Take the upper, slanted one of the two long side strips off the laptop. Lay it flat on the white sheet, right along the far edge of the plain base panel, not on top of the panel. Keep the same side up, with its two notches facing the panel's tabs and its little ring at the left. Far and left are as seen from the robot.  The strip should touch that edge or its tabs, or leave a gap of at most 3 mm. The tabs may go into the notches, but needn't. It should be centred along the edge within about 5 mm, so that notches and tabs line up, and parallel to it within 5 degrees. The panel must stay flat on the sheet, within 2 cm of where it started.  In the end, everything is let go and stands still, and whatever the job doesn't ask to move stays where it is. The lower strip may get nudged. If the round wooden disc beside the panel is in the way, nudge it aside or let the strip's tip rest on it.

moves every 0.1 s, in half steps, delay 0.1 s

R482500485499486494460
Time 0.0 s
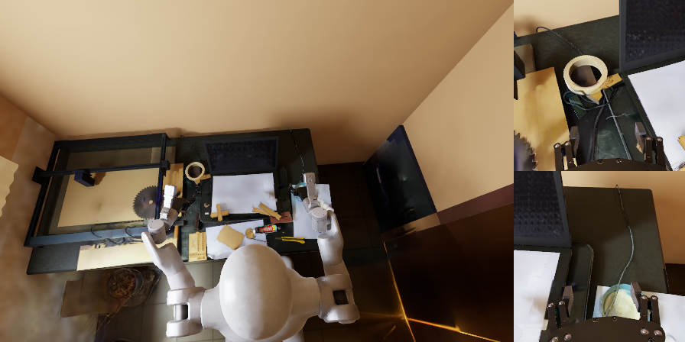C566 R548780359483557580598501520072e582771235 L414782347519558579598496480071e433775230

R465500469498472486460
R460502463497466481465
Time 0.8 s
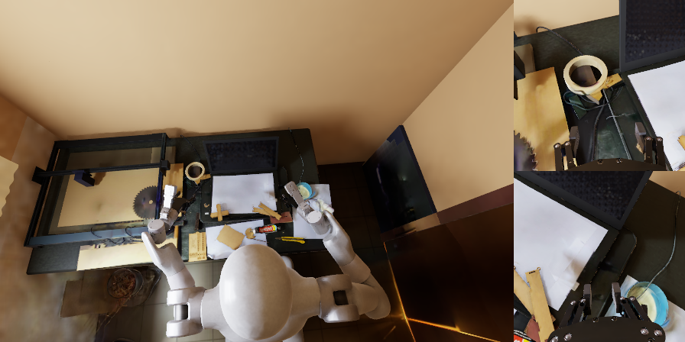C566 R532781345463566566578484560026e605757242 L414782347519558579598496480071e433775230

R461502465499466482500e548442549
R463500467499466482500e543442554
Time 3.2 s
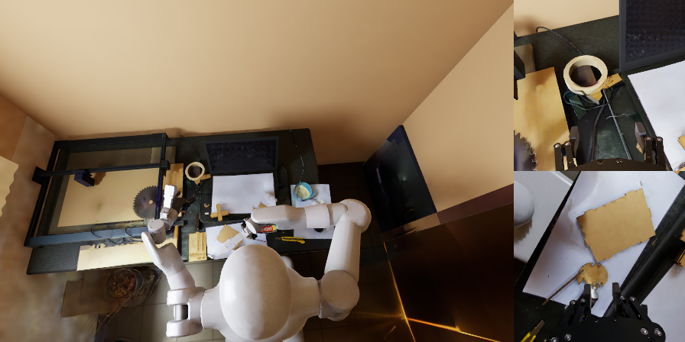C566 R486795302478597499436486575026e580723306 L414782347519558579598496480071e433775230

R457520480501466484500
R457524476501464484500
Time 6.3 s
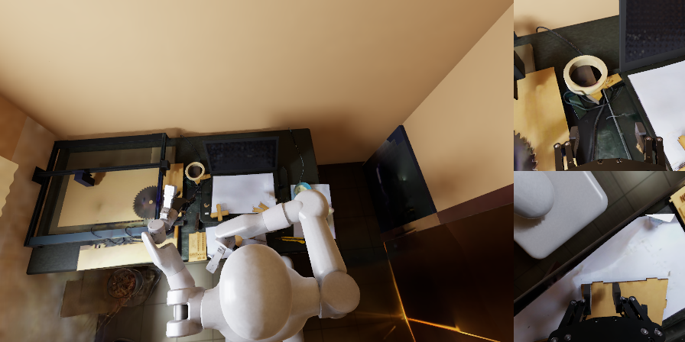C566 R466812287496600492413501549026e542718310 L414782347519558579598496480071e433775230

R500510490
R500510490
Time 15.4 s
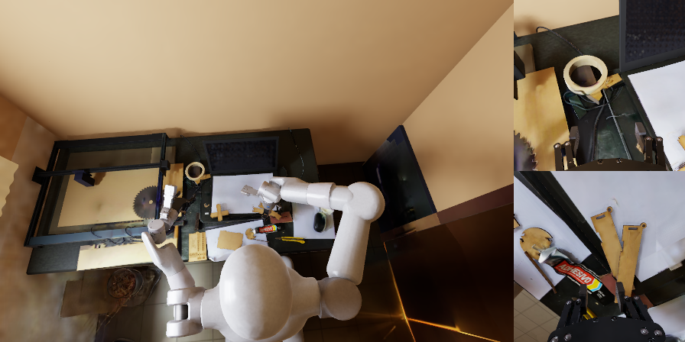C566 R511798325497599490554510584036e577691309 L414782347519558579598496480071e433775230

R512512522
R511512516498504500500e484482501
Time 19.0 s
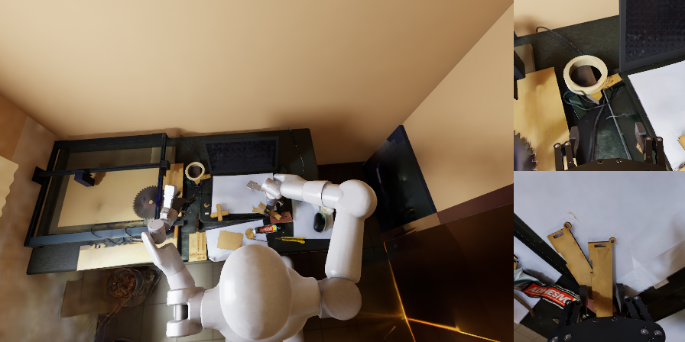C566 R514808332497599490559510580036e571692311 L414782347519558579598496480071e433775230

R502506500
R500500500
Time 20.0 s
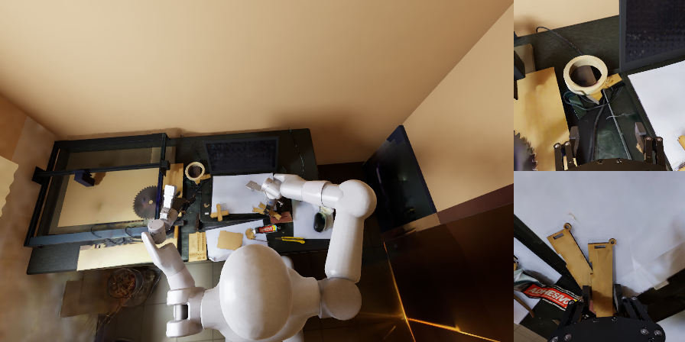C566 R514809332497599490559510580028e571692311 L414782347519558579598496480071e433775230

R502500500500500500495
hold
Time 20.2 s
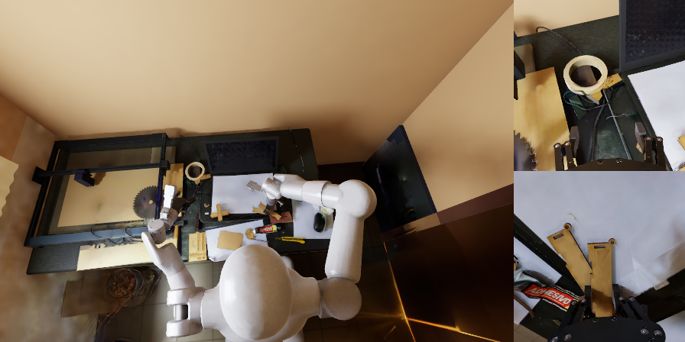C566 R514809332497599490559510580025e571692311 L414782347519558579598496480071e433775230

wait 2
R475474479502494500506
R451448457502486500500
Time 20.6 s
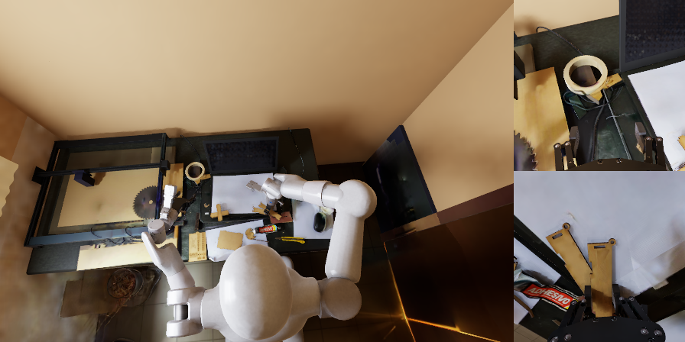C566 R514808331497599490559510580025e571692311 L414782347519558579598496480071e433775230

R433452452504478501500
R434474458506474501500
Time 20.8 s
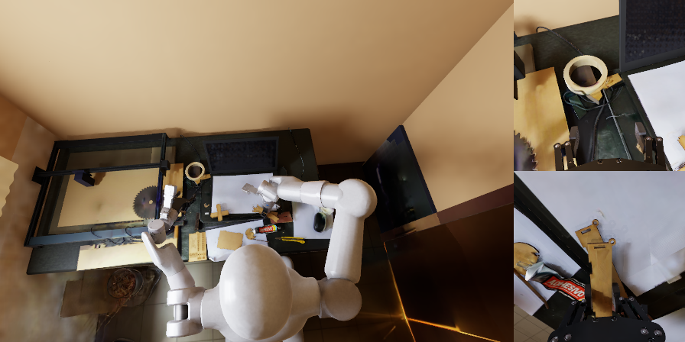C566 R508803327498599490555510583024e569689310 L414782347519558579598496480071e433775230

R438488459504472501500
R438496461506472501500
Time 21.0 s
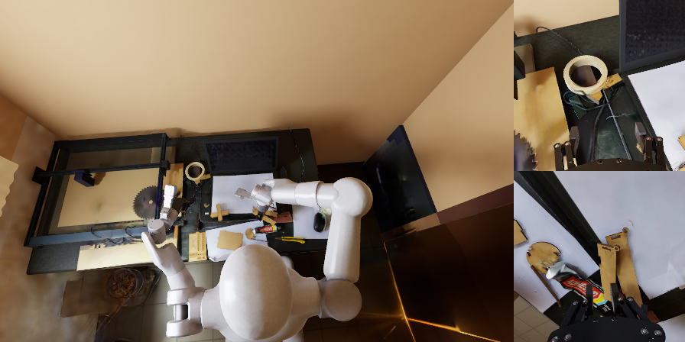C566 R504802323498600491549509587022e566687311 L414782347519558579598496480071e433775230

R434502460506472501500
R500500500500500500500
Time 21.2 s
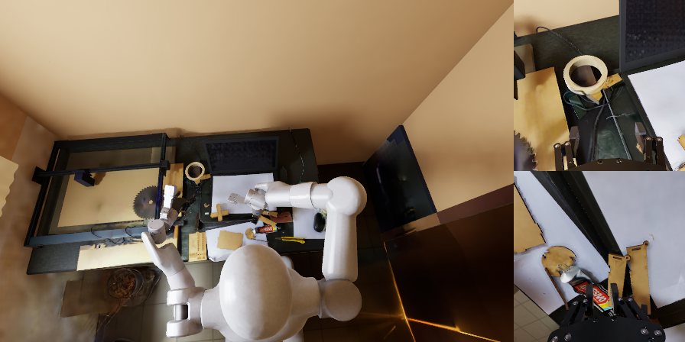C566 R496801319499600494539506592021e561687311 L414782347519558579598496480071e433775230

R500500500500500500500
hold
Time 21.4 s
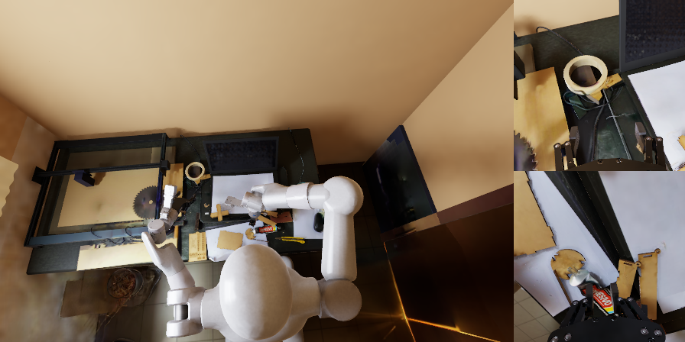C566 R496801318499600493538507592021e559687311 L414782347519558579598496480071e433775230

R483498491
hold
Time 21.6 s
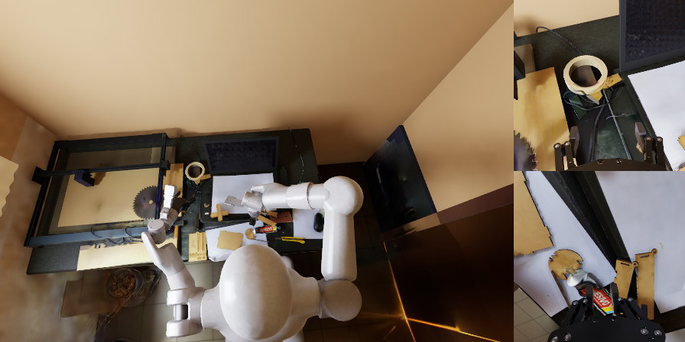C566 R495801318499600494537506593021e559687311 L414782347519558579598496480071e433775230

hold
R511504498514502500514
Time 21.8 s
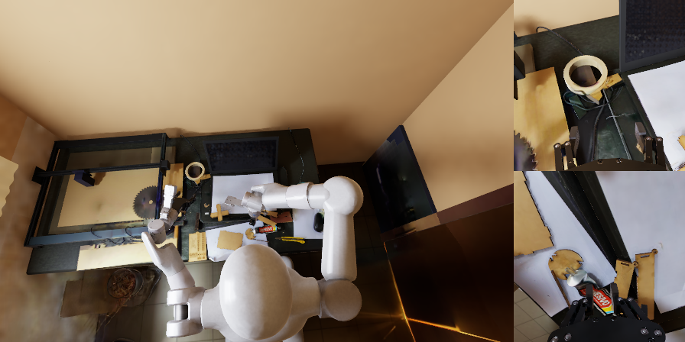C566 R495801318499600494537506593021e559687311 L414782347519558579598496480071e433775230

R525506496528506501513
R538506490532506502509
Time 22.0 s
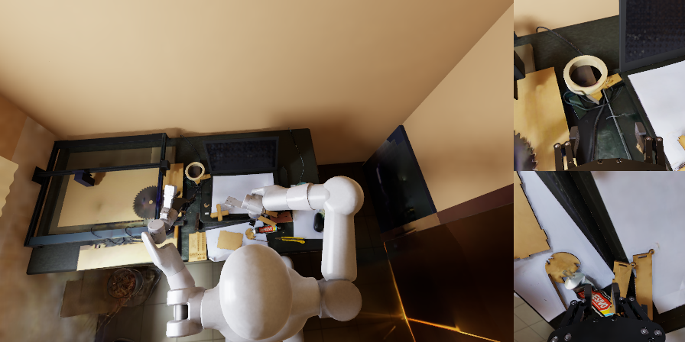C566 R496802319498600502538499592028e560686311 L414782347519558579598496480071e433775230

R538506494532506502500e537508498
R536508492530506501500e534526502
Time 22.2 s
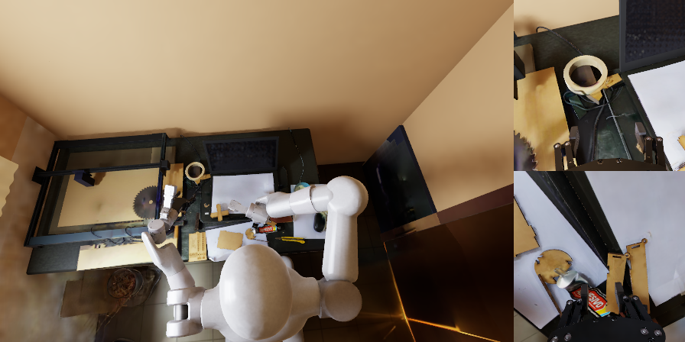C566 R500802319498599515540487591033e562685310 L414782347519558579598496480071e433775230

R526512488524506502500
R520510489518504501500
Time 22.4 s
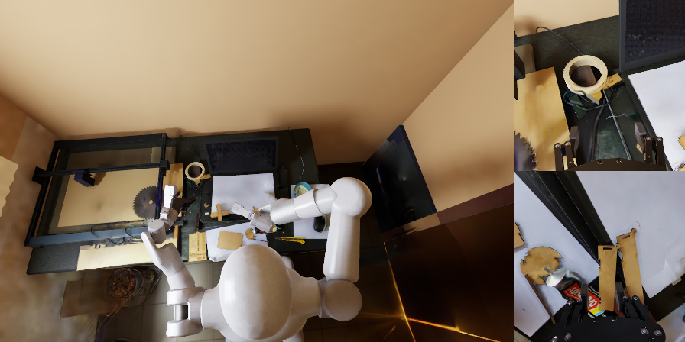C566 R503803319497597526542478588033e565687311 L414782347519558579598496480071e433775230

R517508495512504500500e518528503
R517508497510502500500e524532502
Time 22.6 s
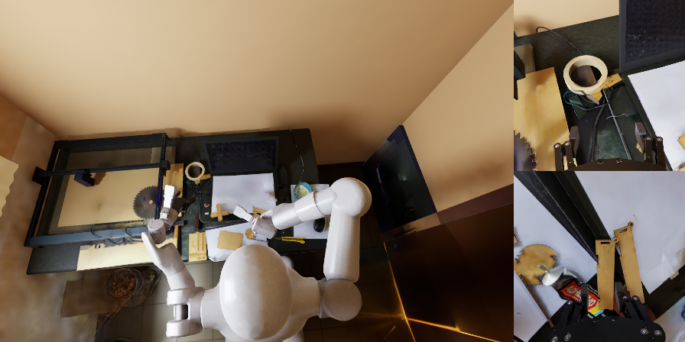C566 R505804319498595532544472586033e566689311 L414782347519558579598496480071e433775230

R513512496508502501500
R513510496508502501500
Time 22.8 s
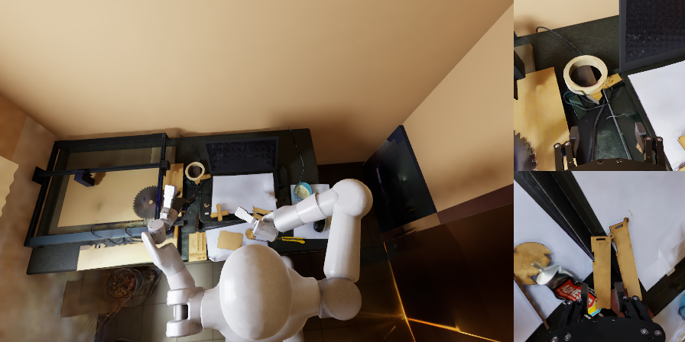C566 R506805319498593536544469584033e568692311 L414782347519558579598496480071e433775230

R514510498508502501500
R514508498508502501500e514524500
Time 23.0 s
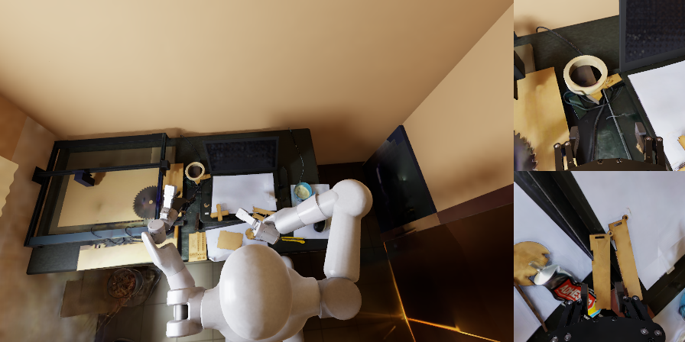C566 R507805319497592539545467583033e569694311 L414782347519558579598496480071e433775230

R511506498e512520500
R503504494
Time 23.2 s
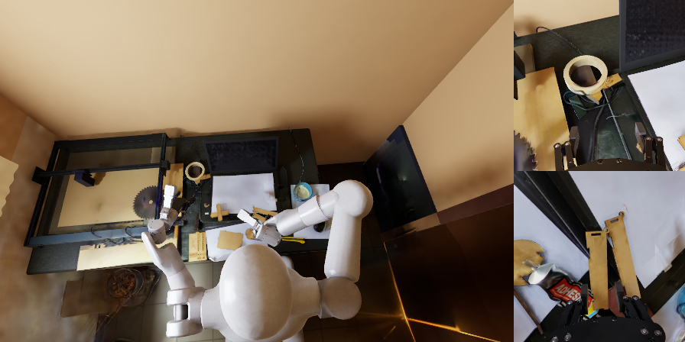C566 R508806319497591541545464582033e570695311 L414782347519558579598496480071e433775230

hold
hold
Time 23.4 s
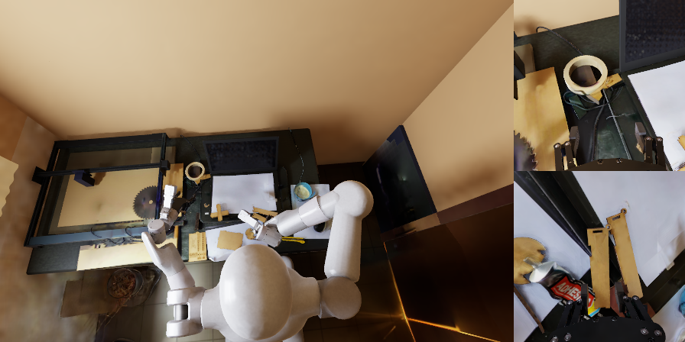C566 R509806318497591541546464582033e570696311 L414782347519558579598496480071e433775230

hold
R499504504
R499510506
R501510506
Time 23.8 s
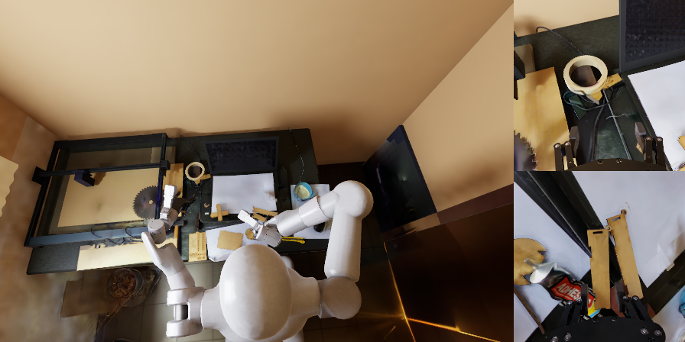C566 R508807319497591541546464582033e570696311 L414782347519558579598496480071e433775230

R501512504
R501514506
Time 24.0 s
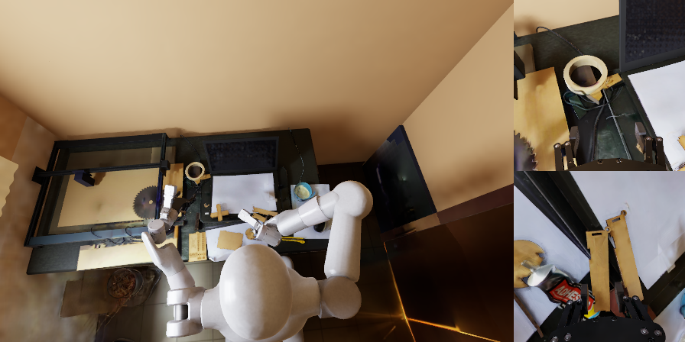C566 R508808319497591541546464581033e570697311 L414782347519558579598496480071e433775230

R501512504e508520499
R499512504e510524500
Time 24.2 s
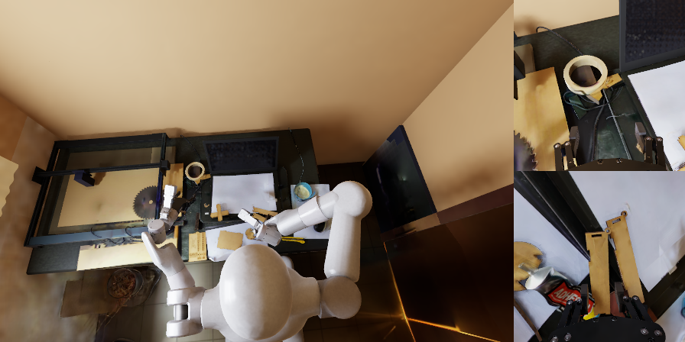C566 R508809320497591541546464582033e570698311 L414782347519558579598496480071e433775230

R499514504500500500500
R501510504
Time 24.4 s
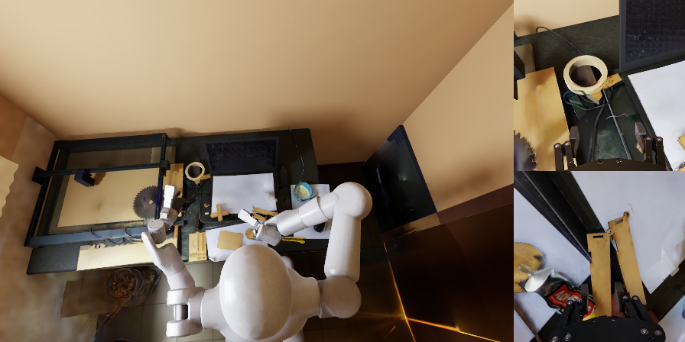C566 R508810320497591541545464582033e571700311 L414782347519558579598496480071e433775230

R501510504
R501514506
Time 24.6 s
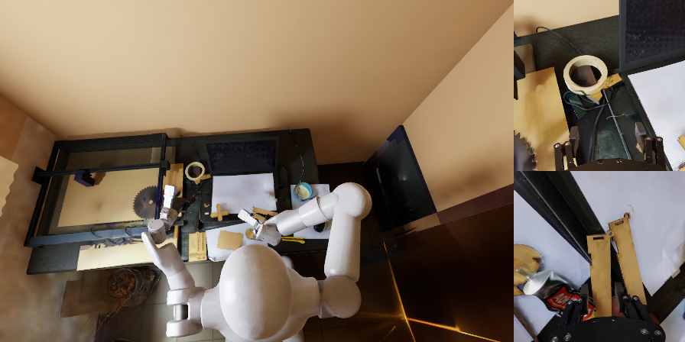C566 R508811321497591542545464582033e571701311 L414782347519558579598496480071e433775230

R501512506e508518499
R502508502e511518498
